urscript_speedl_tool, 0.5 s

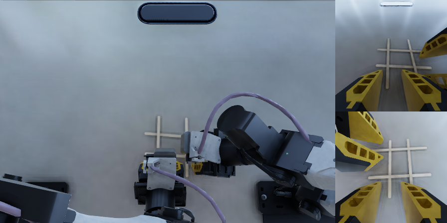R 74 679 97, -64 77 4, 5 -1 100, 37. L -5 672 75, 2 61 79, 100 -2 -1, 37. Camera 699, 1 96 28, 100 -1 0

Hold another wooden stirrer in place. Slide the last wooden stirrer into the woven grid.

speedl(in_tool([-0.013, -0.003, 0.006, 0.00, -0.04, 0.00]), a=5) # right
rq_move(152) # right
speedl(in_tool([-0.011, -0.009, 0.010, 0.01, -0.01, 0.00]), a=5) # left
rq_move(151) # left
